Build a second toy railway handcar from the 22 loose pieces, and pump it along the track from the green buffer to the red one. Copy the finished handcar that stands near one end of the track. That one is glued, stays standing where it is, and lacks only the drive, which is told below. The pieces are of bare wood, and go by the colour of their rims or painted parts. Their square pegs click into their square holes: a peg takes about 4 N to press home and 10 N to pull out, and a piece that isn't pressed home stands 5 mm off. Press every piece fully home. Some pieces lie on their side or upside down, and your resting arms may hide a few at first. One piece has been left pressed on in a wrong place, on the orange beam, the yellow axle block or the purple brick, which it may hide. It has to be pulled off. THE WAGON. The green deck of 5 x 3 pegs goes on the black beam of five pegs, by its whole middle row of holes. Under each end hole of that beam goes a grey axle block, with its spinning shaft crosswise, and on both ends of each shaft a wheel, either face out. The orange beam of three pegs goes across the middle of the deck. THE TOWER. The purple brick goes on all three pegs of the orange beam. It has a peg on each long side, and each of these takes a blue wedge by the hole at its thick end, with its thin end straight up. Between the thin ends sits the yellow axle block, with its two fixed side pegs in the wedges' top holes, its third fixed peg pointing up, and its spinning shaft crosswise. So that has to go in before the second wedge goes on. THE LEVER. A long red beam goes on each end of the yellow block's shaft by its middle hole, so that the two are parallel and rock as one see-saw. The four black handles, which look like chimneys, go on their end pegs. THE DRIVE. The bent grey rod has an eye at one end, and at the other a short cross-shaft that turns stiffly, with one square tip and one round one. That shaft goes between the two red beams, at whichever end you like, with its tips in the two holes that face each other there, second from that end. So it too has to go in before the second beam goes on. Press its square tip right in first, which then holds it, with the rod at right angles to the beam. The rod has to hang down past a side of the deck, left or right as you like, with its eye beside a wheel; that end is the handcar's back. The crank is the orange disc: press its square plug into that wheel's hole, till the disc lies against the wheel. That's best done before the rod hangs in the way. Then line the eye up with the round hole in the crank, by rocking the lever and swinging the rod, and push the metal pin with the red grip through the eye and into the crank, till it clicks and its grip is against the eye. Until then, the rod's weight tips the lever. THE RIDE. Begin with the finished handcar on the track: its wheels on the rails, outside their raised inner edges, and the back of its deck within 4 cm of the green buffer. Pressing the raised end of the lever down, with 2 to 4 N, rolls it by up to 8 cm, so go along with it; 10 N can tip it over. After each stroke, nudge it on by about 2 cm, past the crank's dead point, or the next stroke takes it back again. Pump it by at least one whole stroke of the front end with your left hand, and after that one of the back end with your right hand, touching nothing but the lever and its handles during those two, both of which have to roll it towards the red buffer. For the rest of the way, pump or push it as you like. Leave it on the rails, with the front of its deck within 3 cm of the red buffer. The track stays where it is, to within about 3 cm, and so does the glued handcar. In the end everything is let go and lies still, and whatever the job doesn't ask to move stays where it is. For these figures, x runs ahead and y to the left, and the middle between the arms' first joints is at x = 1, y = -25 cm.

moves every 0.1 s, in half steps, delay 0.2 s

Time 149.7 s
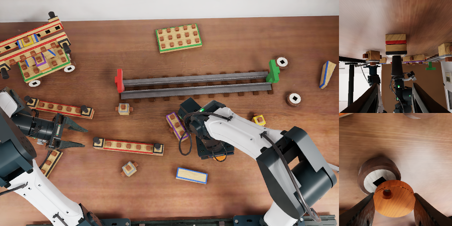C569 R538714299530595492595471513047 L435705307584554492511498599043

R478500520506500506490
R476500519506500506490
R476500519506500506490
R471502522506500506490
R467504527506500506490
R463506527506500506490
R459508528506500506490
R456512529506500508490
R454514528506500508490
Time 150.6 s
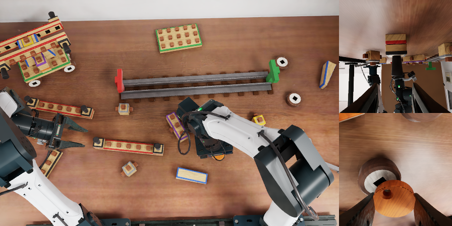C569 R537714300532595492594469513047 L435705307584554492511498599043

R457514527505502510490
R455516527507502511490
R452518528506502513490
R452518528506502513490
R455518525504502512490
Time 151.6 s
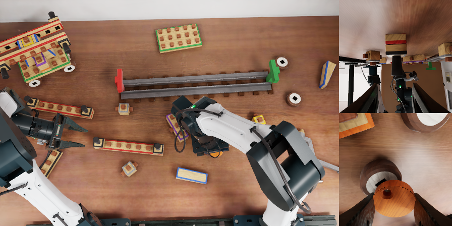C569 R536714301534594493593467513047 L435705307584554492511498599043

R459518522504502514490
R462518517504502514490
R463518515502502511490
R463518515502502511490
R483504505501490509490
R502490494502480507490
R501486490501472509490
R500482487500466513490
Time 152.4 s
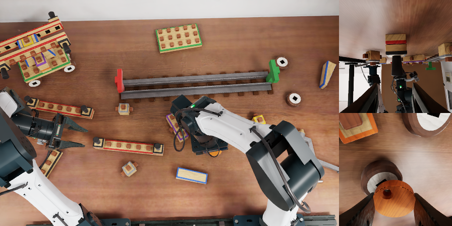C569 R535714302533594495594468515047 L435705307584554492511498599043

R500486489499474508490
R498490495501482509490
R487492500502490507490
R483492500502492507490
R481494500502494507490
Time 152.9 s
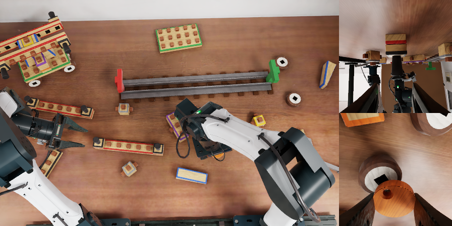C569 R536714301530595498592471526047 L435705307584554492511498599043

R477496500502494507490
R475498500502496507490
R473498499502496507490
R475498500500496506490
R477498500500498506490
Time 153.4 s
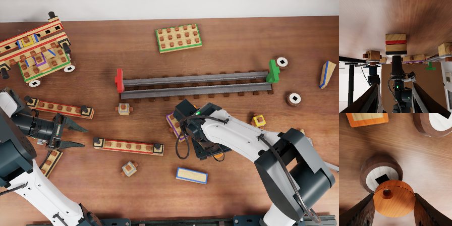C569 R536714301531595500591471528047 L435705307584554492511498599043

R478498501500498506490
R478498501500500506490
R478498501500500506490
R478498501500500506490
R480498502500500506490
R486498504
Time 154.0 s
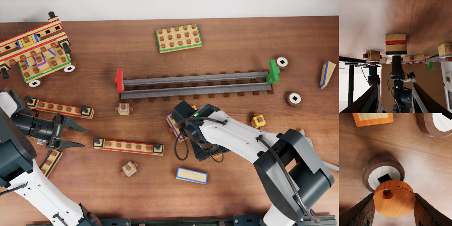C569 R535714300531595500591470529047 L435705307584554492511498599043

R490498503
R494498504
R497498503
hold
hold
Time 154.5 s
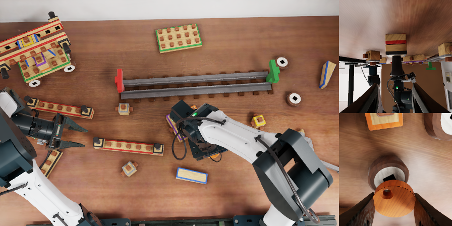C569 R532714300528596499592474528047 L435705307584554492511498599043

hold
R499500502
R497502501
R495502502
R495502502
R495504502
R496504501
R494506500
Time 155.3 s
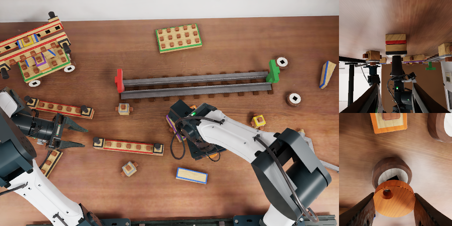C569 R531714301527596500592474528047 L435705307584554492511498599043

R494506500
R496506499
R498506499
R499506497
R499506497
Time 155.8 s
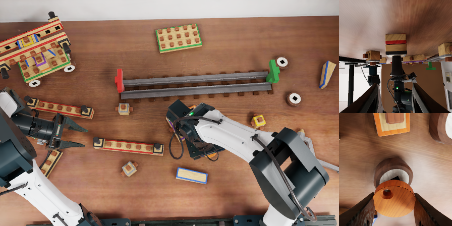C569 R531714301528596500592473528047 L435705307584554492511498599043

R499506497
R499506497
R499506497
R499506497
R505502504500506500490
R509496510500512500490
R512494513500516500490
R514494513498516499490
R519494513498516499490
R522494510498514499490
R521494507498512499490
R519494507498512499490
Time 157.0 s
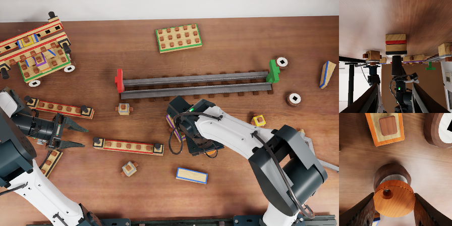C569 R531713303527596499594474521047 L435705307584554492511498599043

R511496504499508497490
R505498504499506497490
R504500501
R502500501
R500500500
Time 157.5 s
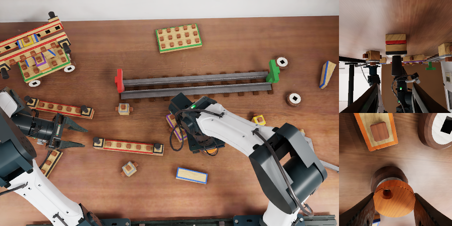C569 R531713305527596498595474518047 L435705307584554492511498599043

R498502499
hold
R503498497
R503496497
R503496497
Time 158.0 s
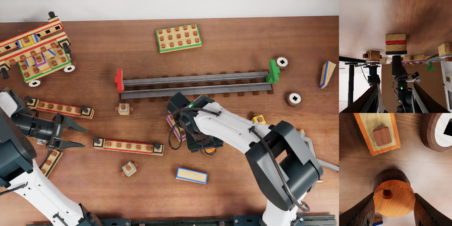C569 R530714305527596498595474516047 L435705307584554492511498599043

R503498499
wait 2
R500500500
R497502501
R496502501
R494504500
R492504499
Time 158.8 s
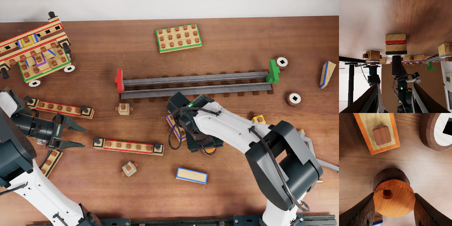C569 R530714305527596497595473516047 L435705307584554492511498599043

R492504499
R492506499
R492504499
R494504500
R496502501
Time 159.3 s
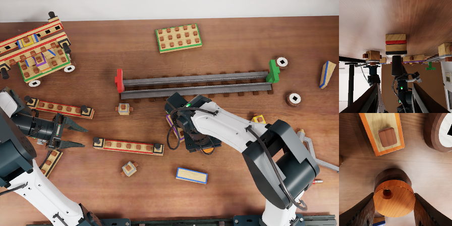C569 R529714305528596497595473516047 L435705307584554492511498599043

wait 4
R499504497500500506490
R501508496500500513490
R505508493500500519490
R506508494500498525490
R507508492498498529490
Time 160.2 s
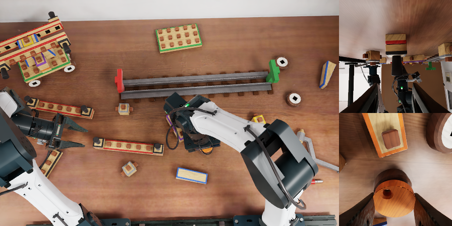C569 R528715305526597499595475516047 L435705307584554492511498599043

R507508492498498529490
R508508490499498527490
R508508490499496527490
R512510485497496522490
R515512482494496517490
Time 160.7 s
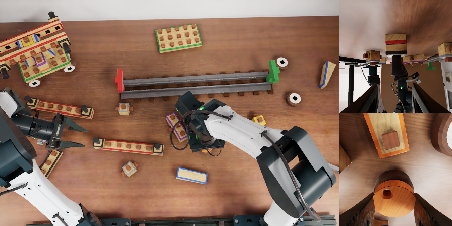C569 R529716305509600500598491515047 L435705307584554492511498599043

R520514479494496513490
R521514478493498508490
R519518475492498499490
R521522471489498494490
R523526470488498492490
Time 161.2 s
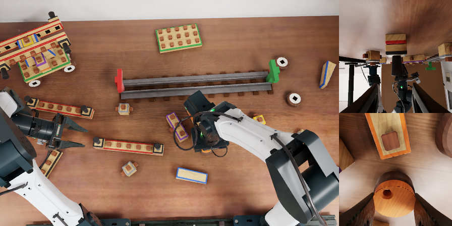C569 R529716306501600500599499515047 L435705307584554492511498599043

R523526472488498492490
R522526474490500492490
R522526474490500492490
R522526474490498492490
R522526474490498492490
R522526474490498492490
R522526474490498492490
R523526472490498492490
R524530466489498490490
R526534462488498487490
R527536459486498487490
R528536463483500488490
R526536467481500489490
R529536466482500492490
R533536467485500495490
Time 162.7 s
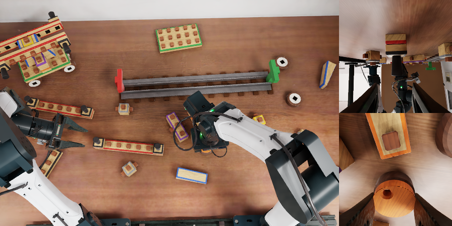C569 R529716306502600500599498516047 L435705307584554492511498599043

R532536462487498494490
R532536458489498494490
R532536458488498492490
R531536460484498490490
R532538462482500490490
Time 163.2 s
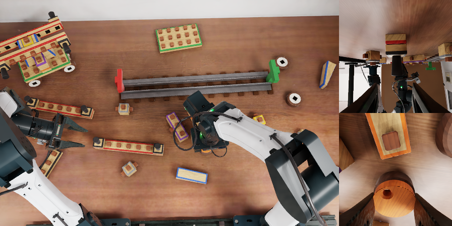C569 R529716306502600501599498516047 L435705307584554492511498599043

R532536462482500490490
R530536464484500490490
R530536464484500490490
R530536464484500490490
R530536464484500490490
R530536464484498490490
R530536464484500490490
R524526474489500494490
R516514484493500495490
R512508489496500499490
R508504494498500499490
R509504493
R509504493
R509504493
R509504493
R509504493
R509504493
R508504494
R509504493
R507504492
R507504492
R507504492
R507504492
R506504494
R506504494
R505504493498500499528 L500500500500500500524
R505504493498500499528 L500500500500500500524
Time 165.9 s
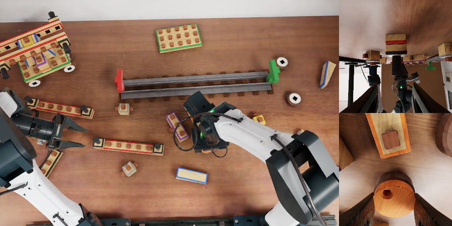C569 R529716305502600501599498516047 L435705307584554492511498599043

R504504495498500499523 L500500500500500500511
R497494508
R496494511
R497494509
R497474509 L481484500497494514500
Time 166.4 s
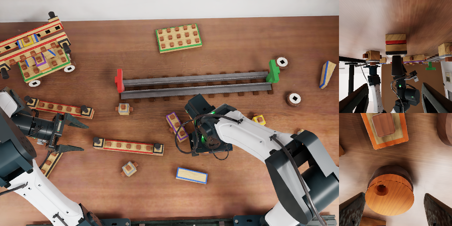C569 R530717303503600498599497516074 L435704307584554492511498599067

R497454509 L464468500496488530500
R493434514505500504500 L440422507501478551500
R485418524512500508500 L424382512509474565500
R484434526512500508500 L418356505510462574500
R486458523510500508500 L419350489506452574500
R490478518509500505500 L423380460490432571500
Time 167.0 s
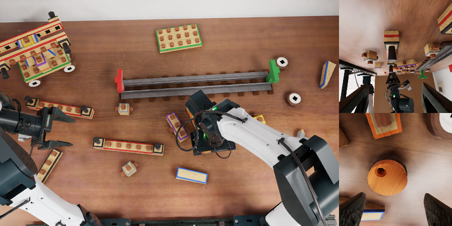C569 R531709302504600496599496516074 L425688310566575507499492600067

R491482514507500505500 L419412442483416568500
R491482514507500505500 L416474431472400556500
R491482514507500505500 L415522422463390544500
R492482512507500505500 L427586413454388528500
R495486509 L430624410450388521500
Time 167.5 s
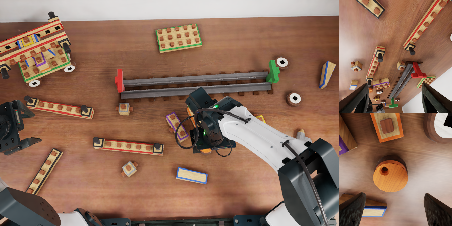C569 R530708303503600498599497516074 L411671302521594526455485588067

R496492505 L449640410453404513500
L462638415458418511500
L478624435467442510500
L488614449473458505500
L494592462480476504500
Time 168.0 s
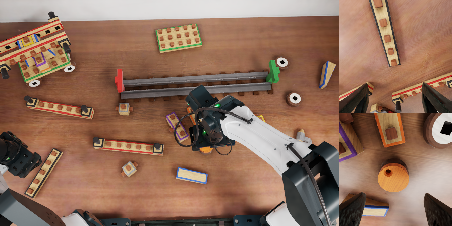C569 R529706304502600500599498516074 L401697289502600510415496553067

L497574471485486501500
L497544478489492502500
L498526480489496502500
L498516482490496503500
L497514484492498504500
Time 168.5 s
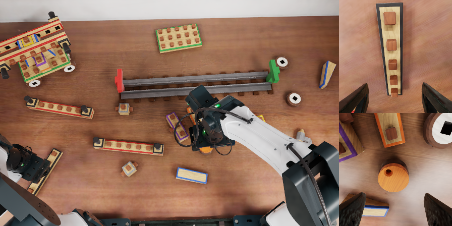C569 R529706304502600500599498516074 L401709286501600504411499545067

L499514485493498502500
L499512485491498501500
L498510489493498502500
L499506491
L499504496
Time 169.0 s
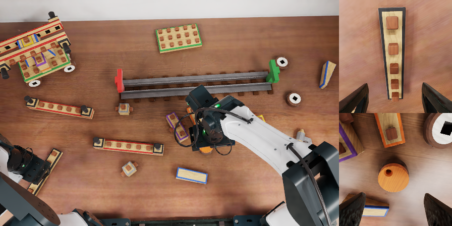C569 R529706305502600500599498516074 L401710285500600502410499544067

hold
hold
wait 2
L500514500
L500528500
L503526497
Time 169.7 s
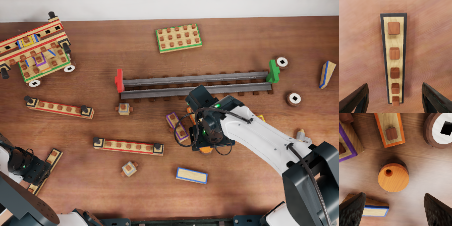C569 R529706305502600500599498516074 L400711284499600501410498544067

L504524495
L501522498
L501524498
L503518497
L503514499
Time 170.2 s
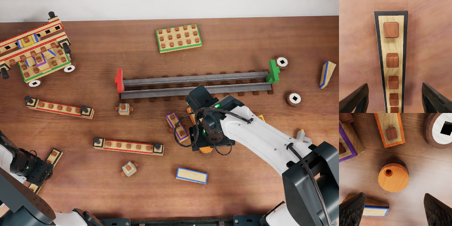C569 R529706305502600500599498516074 L400717284499600501410499544067

L500514500
L503516499
L503514499
L503512499
L501508498
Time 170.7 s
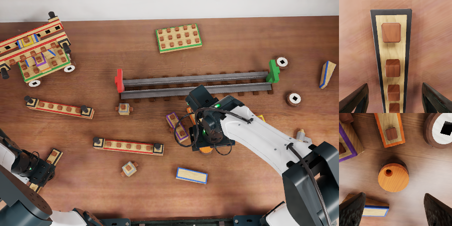C569 R529706305502600500599498516074 L401720284499600500410499544067

L503504499
hold
hold
hold
L500502500501500498460
L500502500501500498460
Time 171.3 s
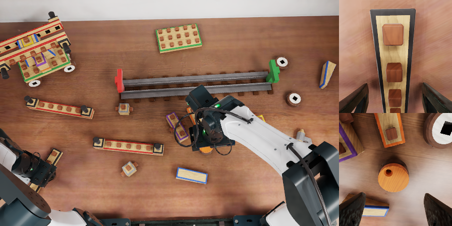C569 R529706305502600500599498516074 L401721284499600500410499544067

L500500500500500500460
L501500503500500500469
L501500503500500500470
L502500501500500500470
L501500503
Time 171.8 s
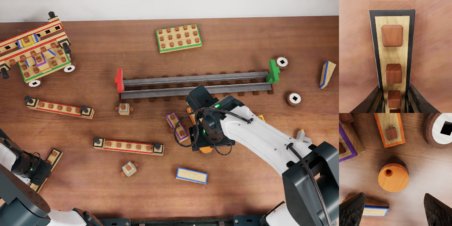C569 R529706305502600500599498516074 L401721284500600500410500543031

L501498503
L501498503
L500500500
L500472500
L500444500
L508406507499520502490
L502374524506540508490
L513390536506572508490
L525422538502596507490
L540454537496610501490
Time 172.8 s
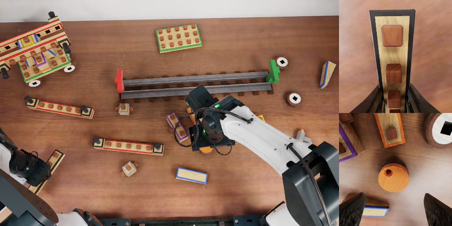C569 R529706305502600500599498516074 L406707282505600495417507555031

L544462537492616499490
L546462546494620498490
L548464551492620497490
L553468554491620495490
L559470556487618494490
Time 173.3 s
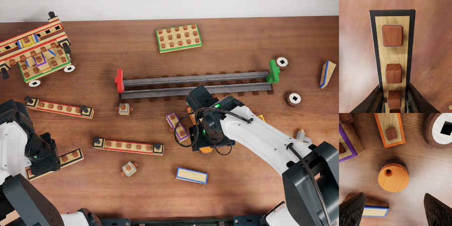C569 R529706305502600500599498516074 L419701289503599485474515595031

L564470560487618494490
L569468564487618494490
L574468566487616494490
L578466567486616493490
L586468570484616492490
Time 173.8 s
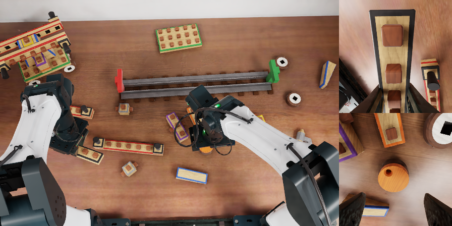C569 R529706305502600500599498516074 L436697299494596474548526584031

L589470573484616492490
L593482573482612492490
L593490568482608492490
L576516556484588492490
L558536546487570494490
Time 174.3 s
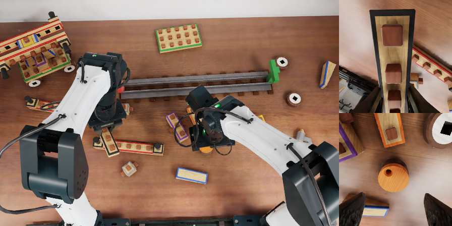C569 R529706305502600500599498516074 L457694312478593469592530526031

L530544529492544497490
L513542524499526497490
L501520515503514499490
L496508505500510500490
L494504500497508501490
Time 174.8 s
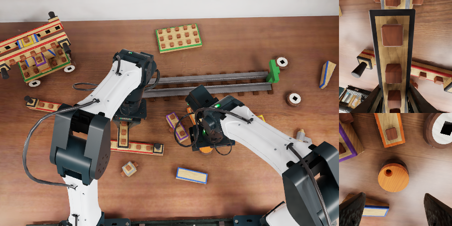C569 R529706305502600500599498516074 L466702317473592472596528499031

L496502501497506501490
L496502501499506502490
L496502501499506502490
L497502501
hold
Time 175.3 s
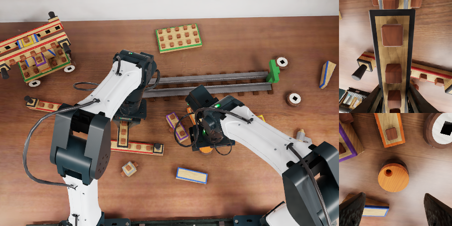C569 R529706305502600500599498516074 L465703317472592472596528497031

hold
hold
hold
hold
L504504514
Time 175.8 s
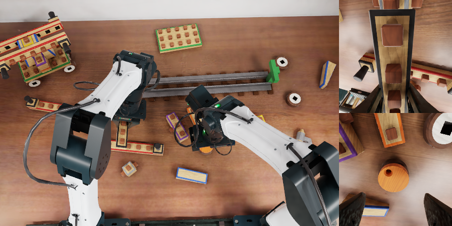C569 R529706305502600500599498516074 L465703317472592472596528495031

L506506525
L506506536
L508498539
L506496536505502498490
L504496531
L502494526
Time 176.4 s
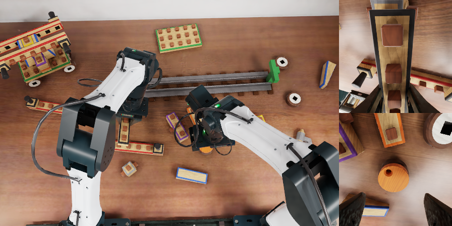C569 R529706305502600500599498516074 L466706322471591471596529494031

L502492524
L499490516
L495490509
L492490506
L489490500
